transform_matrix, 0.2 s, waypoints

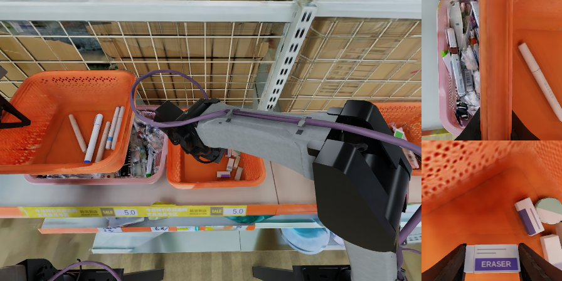R 343 -12 57, 43 -23 -87, -46 -89 0, 41. L 307 402 221, 36 -21 -91, 3 -97 23, 13. Camera 53 4 553, 53 -2 -85, -1 -100 1
right matrix: 0.772 -0.464 0.434 0.343 -0.402 -0.886 -0.231 -0.012 0.491 0.004 -0.871 0.057; gripper: 0.041
left matrix: 0.934 0.026 0.357 0.307 0.105 -0.973 -0.206 0.402 0.342 0.230 -0.911 0.221; gripper: 0.013

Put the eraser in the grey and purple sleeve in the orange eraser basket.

right matrix: 0.772 -0.464 0.434 0.342 -0.395 -0.886 -0.244 -0.008 0.498 0.017 -0.867 0.037; gripper: 0.000
left matrix: 0.933 0.026 0.358 0.307 0.107 -0.972 -0.207 0.402 0.343 0.232 -0.910 0.221; gripper: 0.000
